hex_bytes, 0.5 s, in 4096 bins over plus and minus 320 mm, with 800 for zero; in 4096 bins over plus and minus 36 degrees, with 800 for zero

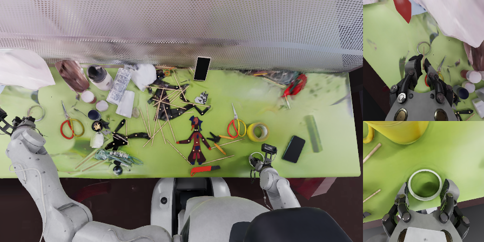R 496 1097 -63, 12 91 38, 95 0 -31, 85. L -628 919 121, -54 69 47, 65 0 76, 3. Camera 1110, 7 99 13, 100 -7 0

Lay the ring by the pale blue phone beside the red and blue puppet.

8047FF8008058017E824B7B280283C800800800FFF
